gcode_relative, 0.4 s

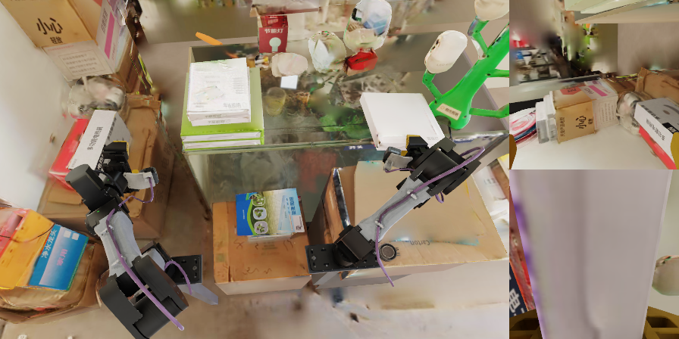R 346 -541 52, 99 -1 -11, 11 -9 99, 35. L 287 330 173, 92 -14 -36, -36 3 -93, 93. Camera -168 -7 896, 47 -2 -88, -8 -100 -2

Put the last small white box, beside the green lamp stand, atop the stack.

T1 G91 G1 X-0.3 Y-0.3 Z-0.6 A0.3 B0.3 C-0.2 S0.0
T2 G91 G1 X0.0 Y0.0 Z0.0 A0.0 B0.0 C0.0 S93.0
